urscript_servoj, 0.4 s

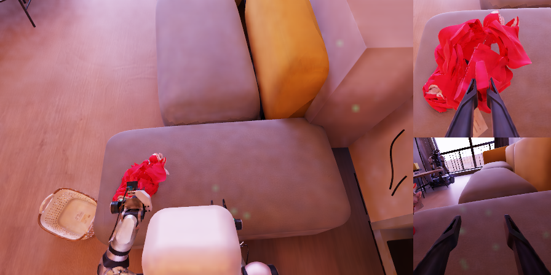R joints 7 -6 23 3 14 -17 -29, 259 -96 133, 99 4 11, 6 -98 -17, 43. L joints -17 29 -10 -35 -21 27 74, 307 185 224, 78 -1 -63, 1 -100 2, 10. Camera 61 -43 1120, 44 -2 -90, -6 -100 0
servoj([0.1176, -0.0971, 0.4086, 0.0485, 0.2521, -0.2903, -0.5136]) # right
rq_move(0) # right
servoj([-0.2983, 0.5106, -0.1788, -0.6046, -0.3597, 0.4652, 1.2976]) # left
rq_move(195) # left

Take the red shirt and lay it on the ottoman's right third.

servoj([0.0053, -0.0977, 0.5692, 0.0575, -0.2332, -0.5560, -0.4260]) # right
servoj([-0.5525, 0.4539, -0.2853, -0.6569, -0.5223, 0.2967, 1.3533]) # left
rq_move(255) # left
